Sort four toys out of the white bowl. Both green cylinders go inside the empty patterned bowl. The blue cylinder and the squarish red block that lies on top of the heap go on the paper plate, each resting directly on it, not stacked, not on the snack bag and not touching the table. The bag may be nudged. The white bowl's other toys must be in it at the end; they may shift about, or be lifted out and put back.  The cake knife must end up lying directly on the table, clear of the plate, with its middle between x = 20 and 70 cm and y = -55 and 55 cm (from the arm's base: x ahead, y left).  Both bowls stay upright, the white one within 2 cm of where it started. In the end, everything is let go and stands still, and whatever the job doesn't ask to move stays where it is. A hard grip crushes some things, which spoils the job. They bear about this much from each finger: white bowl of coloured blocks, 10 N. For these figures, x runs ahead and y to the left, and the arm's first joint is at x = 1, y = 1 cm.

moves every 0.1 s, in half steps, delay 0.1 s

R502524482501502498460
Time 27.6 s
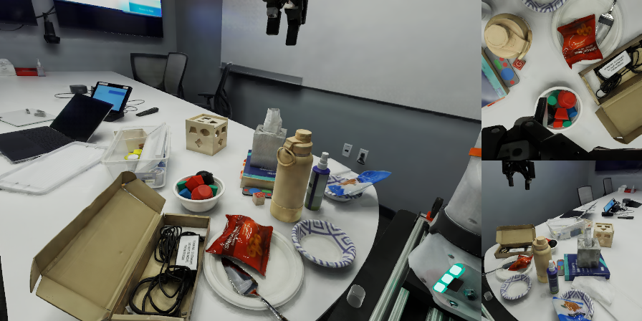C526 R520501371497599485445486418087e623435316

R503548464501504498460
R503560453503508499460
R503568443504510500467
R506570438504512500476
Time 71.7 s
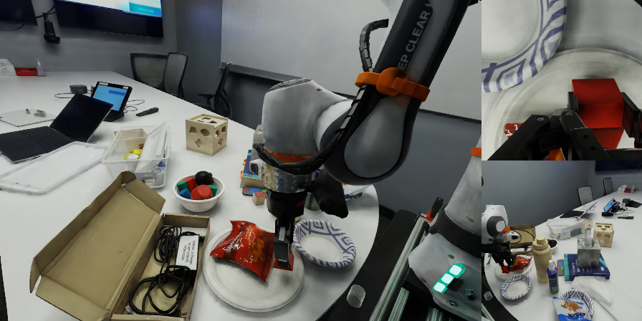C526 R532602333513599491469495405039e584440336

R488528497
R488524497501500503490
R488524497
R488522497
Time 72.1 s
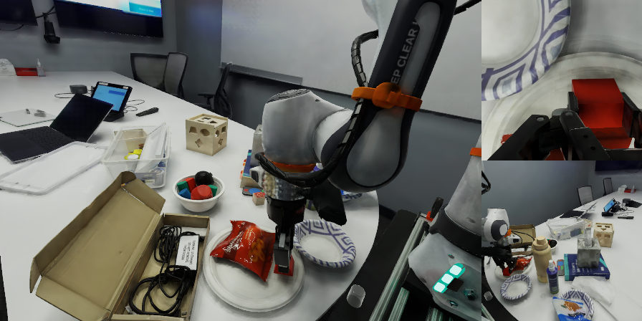C526 R532606333513599491470495405039e580442340

R487518499
R487512499
R487508499501502506490
R487504499501502506490
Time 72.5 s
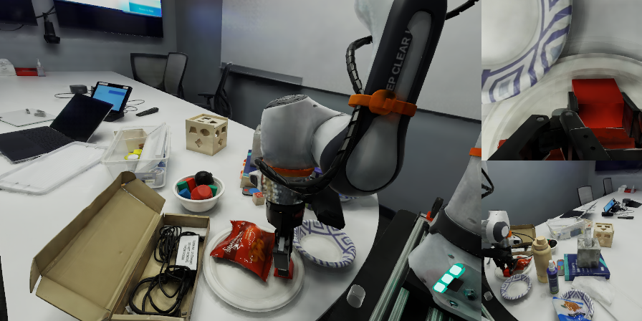C526 R532608333514599490470495405039e578443341

R487504499501502506490
R488504500
R491504499
R494502499
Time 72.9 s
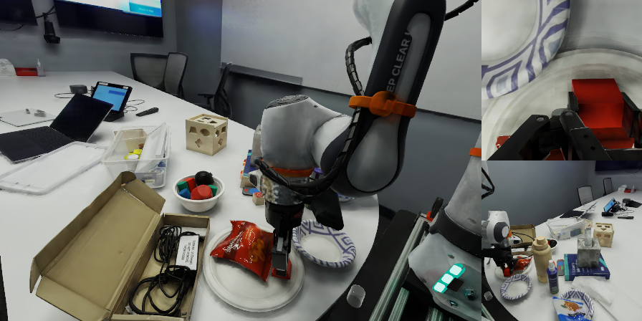C526 R531608333512599490470494405039e578444341

hold
hold
hold
hold
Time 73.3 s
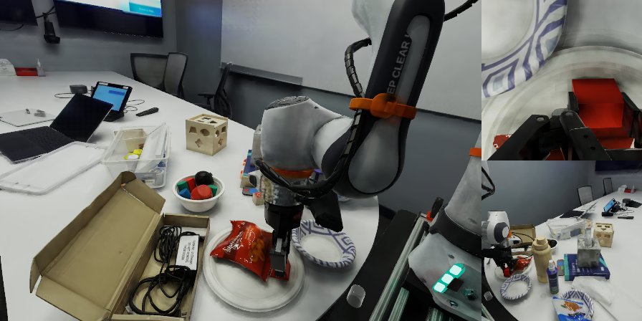C526 R531608333511599490469494405039e577444342

hold
R502500501500500500514
R502500501501500498514
R502500501501500498514
R502500501500500500509
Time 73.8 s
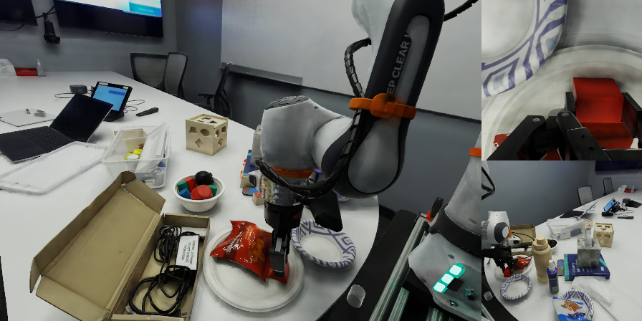C526 R530608333511599491469495405048e577444342

R501500498
R503500499
R503500499
R503500499
R502462501500496500500
R502424501501492498500
R504386505499476497500
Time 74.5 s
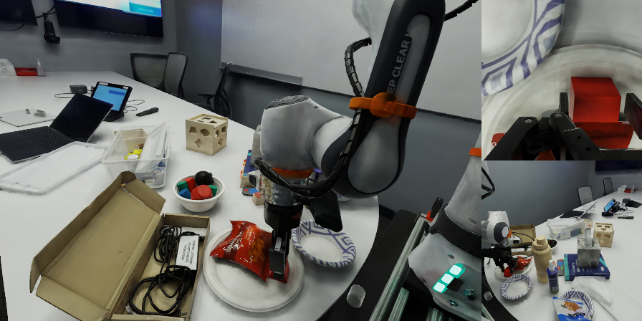C526 R530607332511599490469494405053e579443340

R508360514502462497500
R496360537503450495488
R482370555503446495488
R466410571501450494491
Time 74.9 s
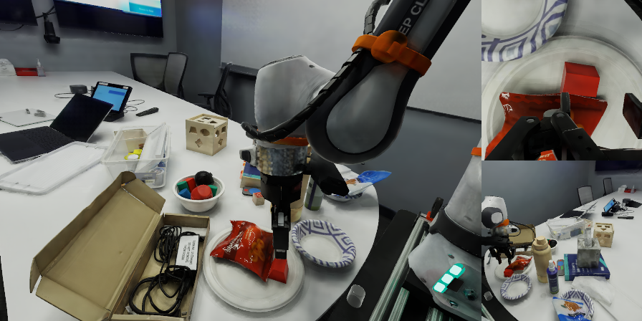C526 R528591334514599491486493401047e592437329

R454448575497454493500
R456478571495460492500
R452496569492462490500
R446504568490462489500
